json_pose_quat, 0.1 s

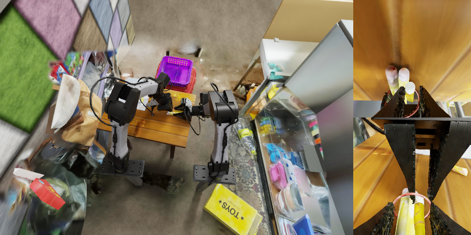R 334 -10 15, 1 97 -25, 100 -1 -1, 41. L 345 20 18, -2 -41 -91, 100 -3 -1, 19. Camera -189 -34 949, 46 1 -89, 8 -100 2
{"right": {"position": [0.334, -0.010, 0.015], "rotation": [0.434, -0.562, -0.555, -0.434], "gripper": 0.041}, "left": {"position": [0.345, 0.020, 0.018], "rotation": [0.144, 0.702, 0.681, -0.154], "gripper": 0.019}}

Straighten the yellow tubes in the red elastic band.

{"right": {"position": [0.333, -0.010, 0.015], "gripper": 0.034}, "left": {"position": [0.343, 0.025, 0.012], "rotation": [0.144, 0.701, 0.681, -0.156], "gripper": 0.018}}
